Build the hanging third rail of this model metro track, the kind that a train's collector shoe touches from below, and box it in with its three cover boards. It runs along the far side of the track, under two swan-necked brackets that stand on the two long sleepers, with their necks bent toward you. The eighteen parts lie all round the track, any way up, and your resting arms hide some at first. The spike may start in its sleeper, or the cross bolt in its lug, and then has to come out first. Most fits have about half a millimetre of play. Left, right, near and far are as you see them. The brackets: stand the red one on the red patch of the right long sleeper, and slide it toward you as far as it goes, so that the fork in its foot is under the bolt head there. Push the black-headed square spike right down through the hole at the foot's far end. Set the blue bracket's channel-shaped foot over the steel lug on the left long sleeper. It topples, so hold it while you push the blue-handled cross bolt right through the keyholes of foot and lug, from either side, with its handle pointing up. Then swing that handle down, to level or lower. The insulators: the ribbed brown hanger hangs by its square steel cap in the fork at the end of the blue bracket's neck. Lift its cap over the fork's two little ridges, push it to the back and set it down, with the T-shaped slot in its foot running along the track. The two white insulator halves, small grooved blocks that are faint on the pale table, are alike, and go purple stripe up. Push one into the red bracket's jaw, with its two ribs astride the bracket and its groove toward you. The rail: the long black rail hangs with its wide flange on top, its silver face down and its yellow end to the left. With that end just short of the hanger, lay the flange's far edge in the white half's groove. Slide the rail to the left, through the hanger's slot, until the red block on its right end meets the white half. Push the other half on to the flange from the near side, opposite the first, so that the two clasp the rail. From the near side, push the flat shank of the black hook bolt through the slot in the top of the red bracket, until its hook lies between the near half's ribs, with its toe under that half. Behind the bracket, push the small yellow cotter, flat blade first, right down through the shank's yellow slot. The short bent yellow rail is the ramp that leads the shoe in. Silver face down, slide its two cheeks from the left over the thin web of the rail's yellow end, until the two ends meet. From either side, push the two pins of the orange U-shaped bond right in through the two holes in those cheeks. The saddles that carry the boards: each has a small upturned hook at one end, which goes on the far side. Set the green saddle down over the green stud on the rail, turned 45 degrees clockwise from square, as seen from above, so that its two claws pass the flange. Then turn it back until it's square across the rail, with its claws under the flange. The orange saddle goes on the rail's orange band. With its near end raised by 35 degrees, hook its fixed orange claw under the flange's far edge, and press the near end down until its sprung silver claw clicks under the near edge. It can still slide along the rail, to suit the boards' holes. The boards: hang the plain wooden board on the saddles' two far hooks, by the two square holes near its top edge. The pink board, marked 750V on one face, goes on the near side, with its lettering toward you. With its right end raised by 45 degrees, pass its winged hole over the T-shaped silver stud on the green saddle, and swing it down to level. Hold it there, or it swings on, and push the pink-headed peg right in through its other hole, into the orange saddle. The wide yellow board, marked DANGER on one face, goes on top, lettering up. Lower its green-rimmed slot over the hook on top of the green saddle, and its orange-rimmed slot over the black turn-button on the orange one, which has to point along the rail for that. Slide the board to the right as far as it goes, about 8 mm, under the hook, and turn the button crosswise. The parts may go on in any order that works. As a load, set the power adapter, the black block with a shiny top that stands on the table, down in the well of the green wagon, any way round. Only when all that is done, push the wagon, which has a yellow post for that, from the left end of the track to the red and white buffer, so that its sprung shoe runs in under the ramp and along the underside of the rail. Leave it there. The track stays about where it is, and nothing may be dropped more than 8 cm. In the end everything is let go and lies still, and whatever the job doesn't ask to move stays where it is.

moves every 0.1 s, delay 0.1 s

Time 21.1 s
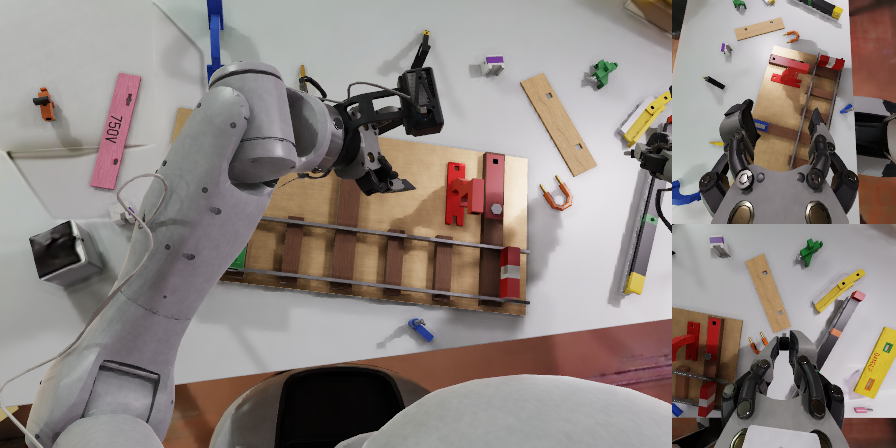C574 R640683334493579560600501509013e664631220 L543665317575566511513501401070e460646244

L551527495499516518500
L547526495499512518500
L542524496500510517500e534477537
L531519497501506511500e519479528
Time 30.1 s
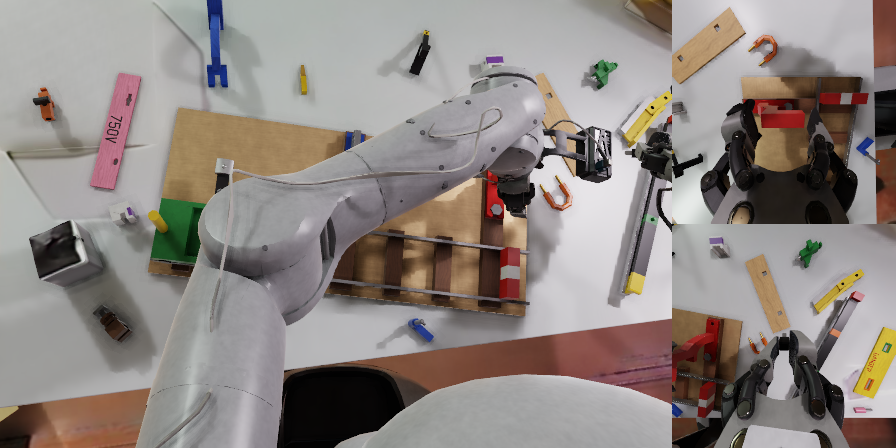C574 R640683334493579561600501509013e665631220 L593689316550586495489501401067e496621276

L498498500
L497495500
L494490501
L492486502
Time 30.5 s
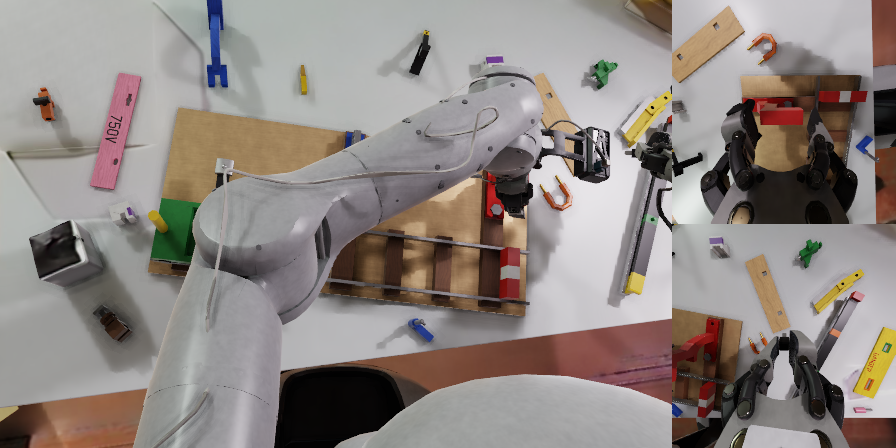C574 R640683334493579561600501509013e665631220 L592688316550587495489501401067e494621277

L490480503
L488476503
L492484503
L498494502
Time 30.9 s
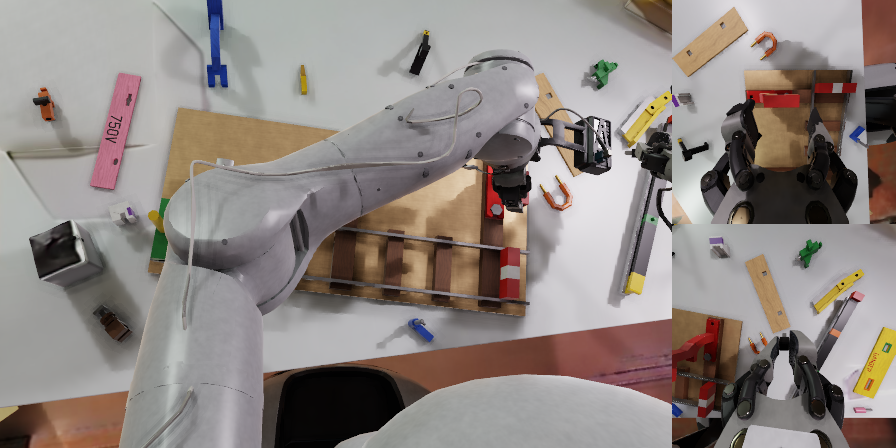C574 R640683334493579561600501509013e665631220 L587681317550586495489501401067e489620278

hold
hold
R493501501 L495492501
R486502501 L491486502500499500500
R470505501495501500490 L482484508500493500500
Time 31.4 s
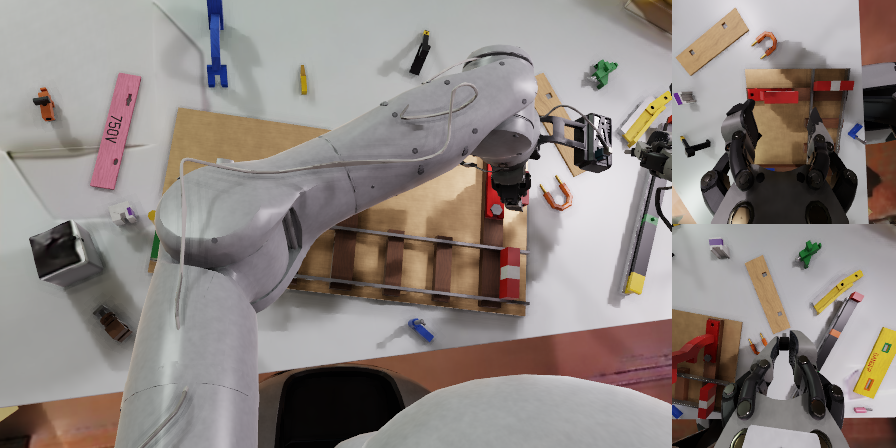C574 R639683335494579561600501509013e664632221 L586679316550587495489501401067e486619278

R459506502492503500490 L474485510500488500500
R446503506491503501490 L461492515500484500496
R439504507490504501490 L453499519499481500500
R436504508490505501490 L447504522499478501491
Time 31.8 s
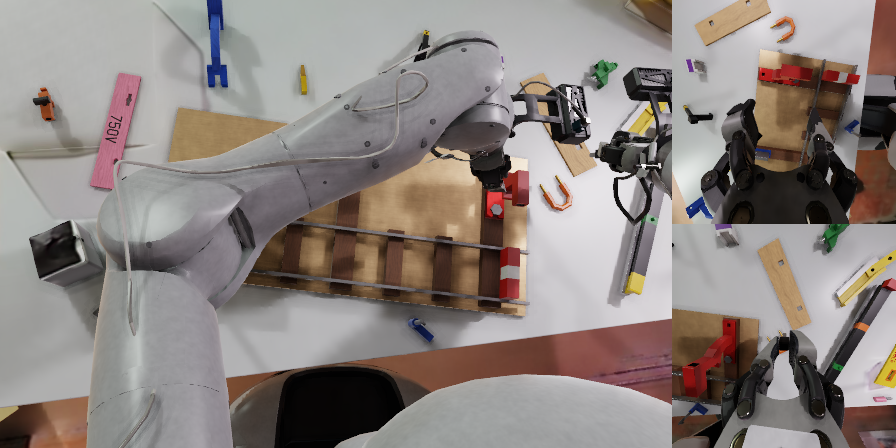C574 R621687335499588548600500501013e656638235 L571674324549587507513500401065e473620277

R435504507489504501490 L447505522500478500493e465514482
R442505507490503501490e470500547 L446506522500478500491e469514480
R449506507492503500490e473495541 L446507522499477500494
R467512505494502499490 L446507522499478500491
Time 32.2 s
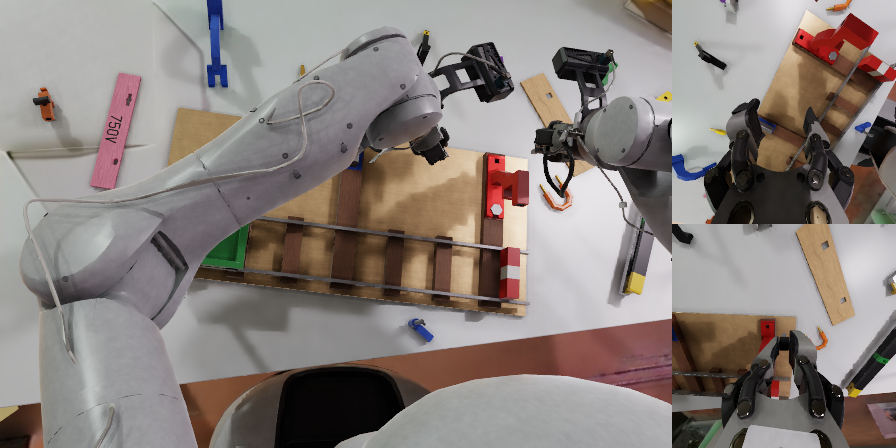C574 R599690338502594534600500493013e644641251 L548676334544587523546500411054e459624271

R476517503495501500490 L446507522499478500493
R488521500496502500490 L446506523500477500490
R494519500 L446506524500478500493
R498515499e500498502 L446507523499478500491e489507486
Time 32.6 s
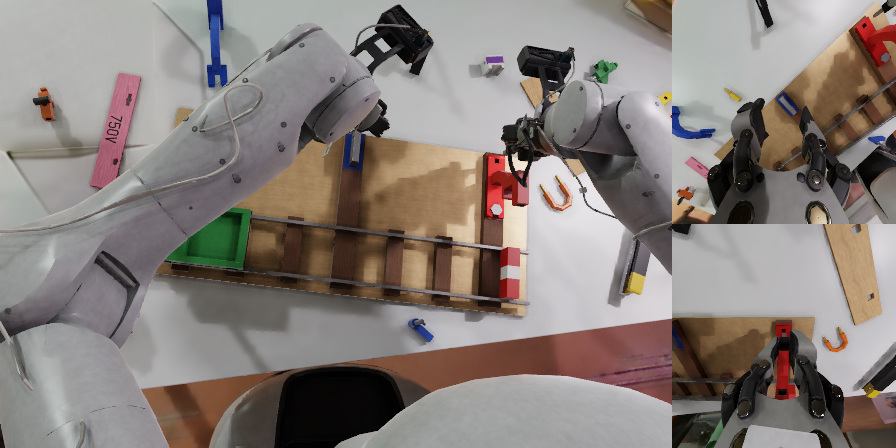C574 R594697339503595530600500491013e638641257 L526679344534587535572500431042e451625265

R497512498e503496503 L445507524499477500494e492508487
R501505500 L446507522499477500491
L445507523500477500493
L445507524500477500500
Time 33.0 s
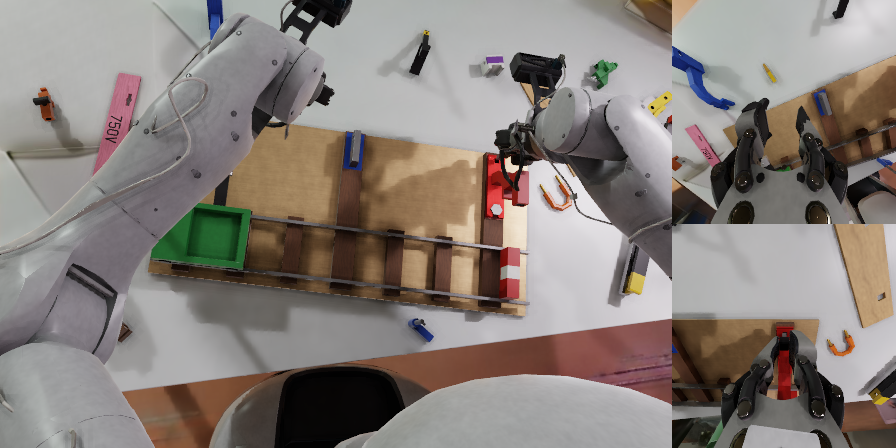C574 R593700339502596529600500491013e638641257 L507681353522588543589499455033e448626262

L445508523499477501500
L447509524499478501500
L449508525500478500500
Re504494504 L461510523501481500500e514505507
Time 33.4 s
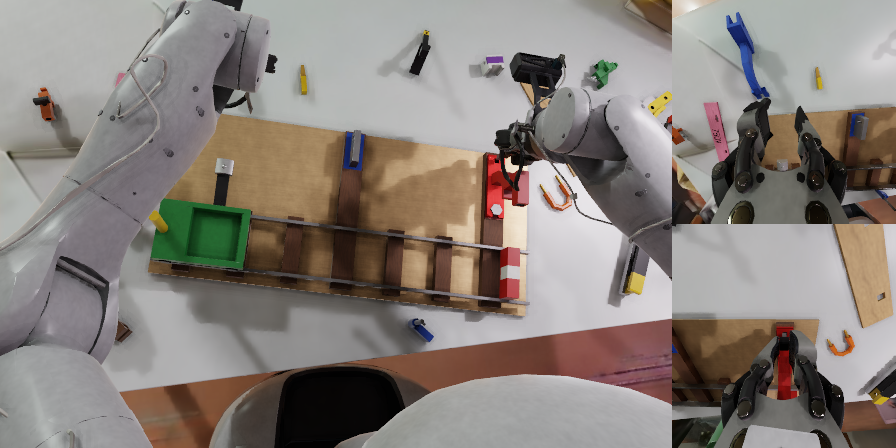C574 R593700339502596529600500491013e639641257 L484685362506588547599500487031e448626262

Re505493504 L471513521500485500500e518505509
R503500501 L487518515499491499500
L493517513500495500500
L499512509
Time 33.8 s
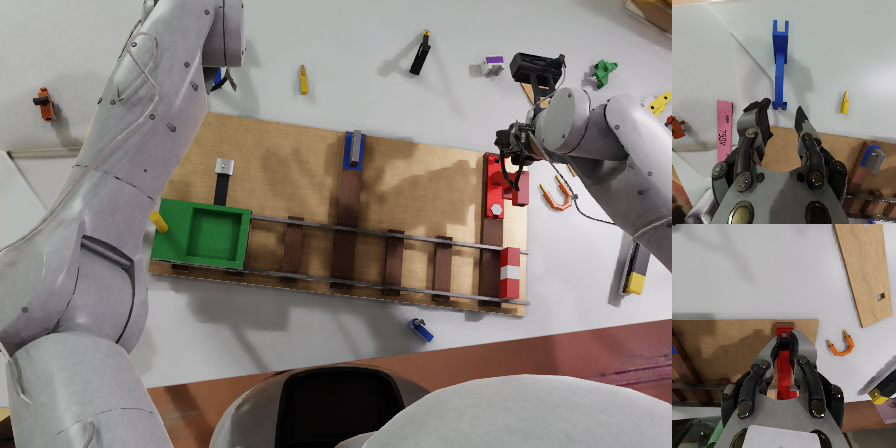C574 R593700339502596529600500491013e640639258 L474691370497588547600500505031e454627265

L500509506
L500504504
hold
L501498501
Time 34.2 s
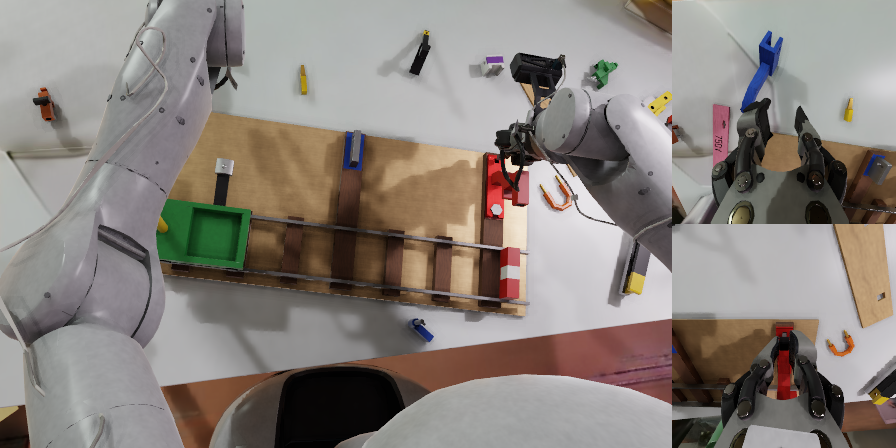C574 R593700339502596529600500491013e640639258 L473695372497588547600500506031e457627267

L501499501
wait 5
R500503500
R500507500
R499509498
